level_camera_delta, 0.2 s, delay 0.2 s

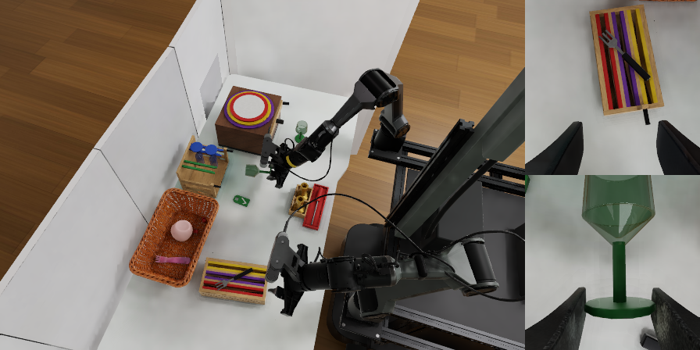R 30 1050 649, -47 88 13, 13 -8 99, 42. L 36 866 223, -52 84 15, 28 0 96, 50. Camera 1107, 0 85 52, 100 0 0

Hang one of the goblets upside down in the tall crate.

R494485500516480497458 L500500500500500500501
